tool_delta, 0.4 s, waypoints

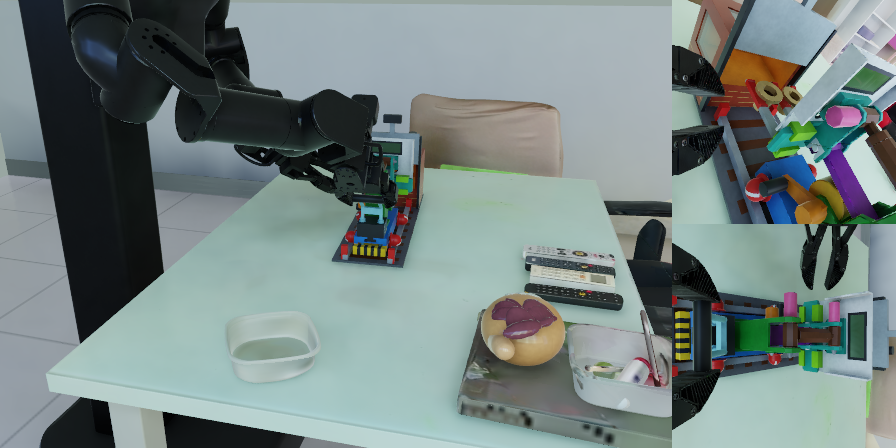R 64 418 1175, 17 64 75, 97 0 -23, 64. L 14 465 1445, 83 50 24, -17 64 -75, 29. Camera 556, 0 37 93, 100 0 0

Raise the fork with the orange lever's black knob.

R511499511500500500459 L500500500500500500499
